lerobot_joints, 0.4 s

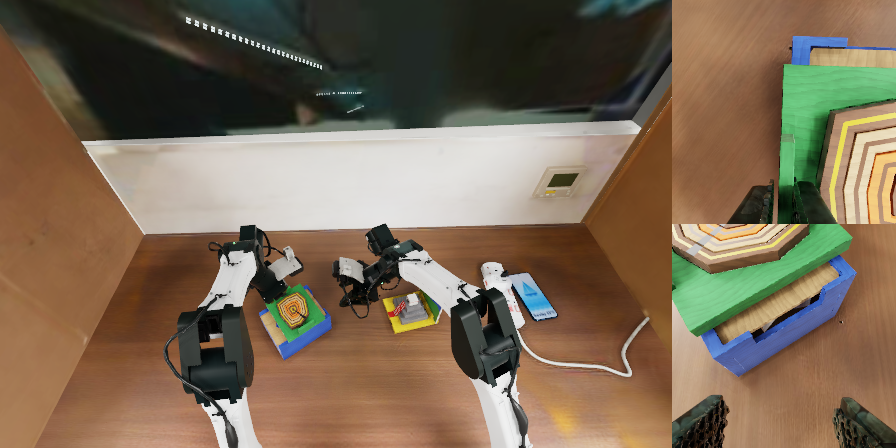R joints 24 131 110 -47 -40 -59, 424 69 114, -2 71 -71, 100 3 0, 50. L joints 5 116 95 -58 16 59, 433 245 110, 21 -27 -94, -82 -58 -2, 6. Camera -49 68 882, 69 2 -72, 0 -100 -3
{"right_j1.pos": 24.5, "right_j2.pos": 131.1, "right_j3.pos": 110.0, "right_j4.pos": -47.0, "right_j5.pos": -40.5, "right_j6.pos": -58.8, "right_grip.pos": 57, "left_j1.pos": 4.7, "left_j2.pos": 116.2, "left_j3.pos": 95.2, "left_j4.pos": -58.2, "left_j5.pos": 16.3, "left_j6.pos": 59.0, "left_grip.pos": 7}

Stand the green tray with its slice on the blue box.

{"right_j1.pos": 24.5, "right_j2.pos": 131.1, "right_j3.pos": 110.0, "right_j4.pos": -47.0, "right_j5.pos": -40.5, "right_j6.pos": -58.8, "right_grip.pos": 58, "left_j1.pos": 4.7, "left_j2.pos": 116.4, "left_j3.pos": 94.4, "left_j4.pos": -58.1, "left_j5.pos": 16.1, "left_j6.pos": 59.0, "left_grip.pos": 0}
